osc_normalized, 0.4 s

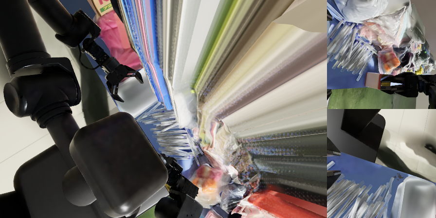R 127 -48 143, -14 50 -86, 96 28 1, 23. L 185 219 191, 19 -86 -47, -98 -21 0, 96. Camera 160 -32 1087, 10 15 -98, 84 -54 0

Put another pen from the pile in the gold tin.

[0.124, 0.333, -0.356, -0.296, -0.175, 0.652, 0.56, 0.000, 0.000, 0.000, 0.000, 0.000, 0.000, -0.81]
